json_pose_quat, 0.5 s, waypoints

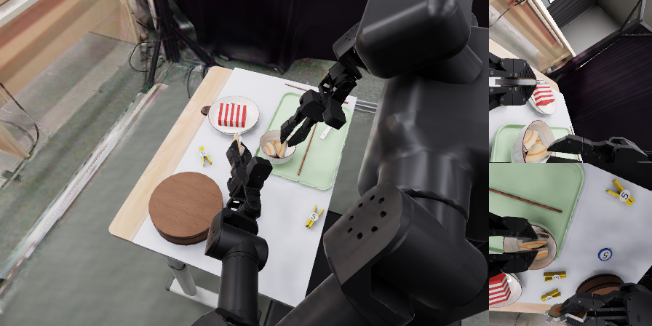R 243 -235 94, 39 29 -88, 86 23 45, 22. L 364 -126 136, 50 -84 -20, -80 -37 -47, 9. Camera 128 427 909, 21 -54 -82, -93 -36 0
{"right": {"position": [0.243, -0.235, 0.094], "rotation": [0.073, 0.572, 0.781, 0.238], "gripper": 0.022}, "left": {"position": [0.364, -0.126, 0.136], "rotation": [0.167, 0.559, -0.536, 0.611], "gripper": 0.009}}

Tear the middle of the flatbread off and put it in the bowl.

{"right": {"position": [0.340, -0.209, 0.163], "rotation": [0.025, 0.510, 0.817, 0.270], "gripper": 0.034}, "left": {"rotation": [0.167, 0.559, -0.536, 0.610], "gripper": 0.000}}
